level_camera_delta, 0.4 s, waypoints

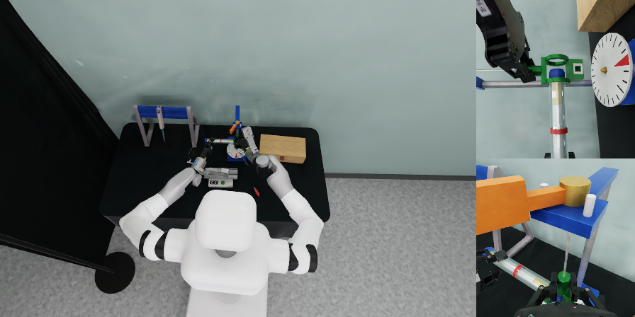R 10 1137 772, -46 31 83, 88 0 48, 16. L -120 1180 773, 38 10 92, -1 99 -11, 24. Camera 1333, 1 87 49, 100 -1 0

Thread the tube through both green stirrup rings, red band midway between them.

R500500499500500500486 L514500500500500500481
